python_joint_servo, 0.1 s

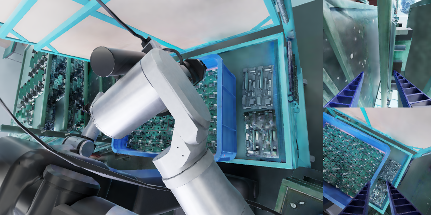R joints 5 -64 -32 -138 -84 86 -93, 314 -298 436, 47 33 -82, 59 -81 0, 35. L joints -18 12 2 -64 -62 93 -112, 262 553 228, -19 95 -23, -8 22 97, 63. Camera 138 -555 839, 18 64 -75, 14 -77 -62
right.servo_j([0.083, -1.109, -0.556, -2.403, -1.472, 1.509, -1.618])
right.gripper.move(0.035)
left.servo_j([-0.307, 0.214, 0.042, -1.124, -1.078, 1.620, -1.958])
left.gripper.move(0.063)

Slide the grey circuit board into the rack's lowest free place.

right.gripper.move(0.036)
left.servo_j([-0.288, 0.259, 0.030, -1.120, -1.029, 1.604, -1.974])
left.gripper.move(0.064)
